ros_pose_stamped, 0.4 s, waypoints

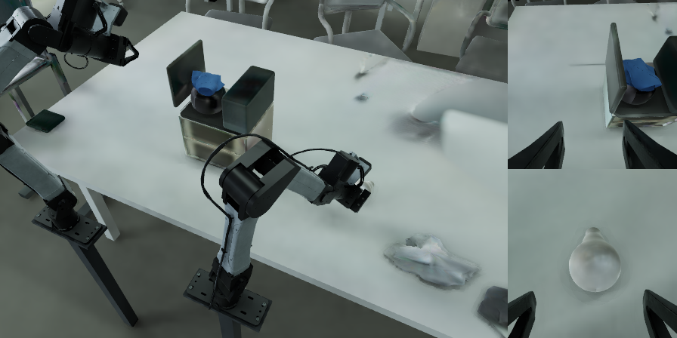R 417 -449 83, 72 -29 -63, -38 -92 -1, 90. L 310 170 424, 82 -1 -58, -2 -100 0, 49. Camera -319 -480 906, 61 29 -74, 42 -91 0
right_pose: {position: {x: 0.4173, y: -0.4493, z: 0.0832}, orientation: {x: 0.886, y: -0.178, z: 0.422, w: 0.078}}
right_gripper: {position: 0.0901}
left_pose: {position: {x: 0.3100, y: 0.1697, z: 0.4245}, orientation: {x: 0.887, y: -0.007, z: 0.461, w: 0.005}}
left_gripper: {position: 0.0492}

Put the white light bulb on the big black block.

right_pose: {position: {x: 0.4246, y: -0.4593, z: 0.1014}, orientation: {x: 0.872, y: -0.171, z: 0.450, w: 0.087}}
right_gripper: {position: 0.0897}
left_pose: {position: {x: 0.3103, y: 0.1699, z: 0.4244}, orientation: {x: 0.886, y: -0.006, z: 0.463, w: 0.007}}
left_gripper: {position: 0.0497}
